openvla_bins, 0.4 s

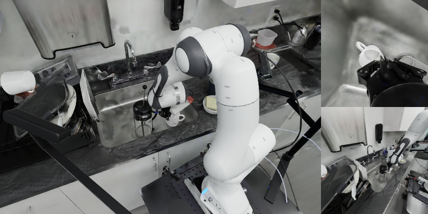R 43 63 1195, 0 66 75, -74 50 -44, 6. Camera 863, 0 -66 -75

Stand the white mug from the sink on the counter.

128 113 112 129 128 128 0
